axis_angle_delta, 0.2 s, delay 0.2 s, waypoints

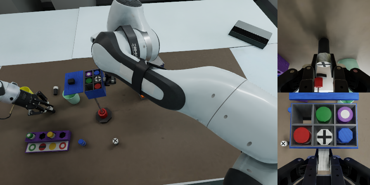R 534 92 268, -4 34 -94, 100 9 -1, 19. L 549 442 47, -5 -53 -84, 100 -10 0, 26. Camera 145 -5 810, 51 -5 -86, -10 -99 0

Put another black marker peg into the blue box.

right position: 0.1 0.1 0.0; rotation: 0.47 -0.17 -0.87 0.5; gripper: 0.0
left position: 0.0 0.0 0.2; rotation: 0.67 0.02 -0.75 0.4; gripper: 0.0
